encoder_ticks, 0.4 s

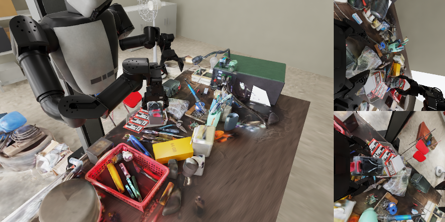R joints -57 -17 76 -113 16 48 87, 293 103 140, -24 29 -93, 76 64 0, 76. L joints 48 12 61 -135 14 27 -75, 227 414 190, 66 -46 -59, -58 -81 -1, 92. Camera 762 -529 733, -42 67 -61, 84 54 1
1400,1860,2908,768,2229,2596,3039,76,2595,2188,2737,510,2210,2355,1198,92

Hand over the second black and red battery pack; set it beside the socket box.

1400,1860,2908,768,2229,2596,3039,35,2637,2178,2712,468,2224,2351,1230,92
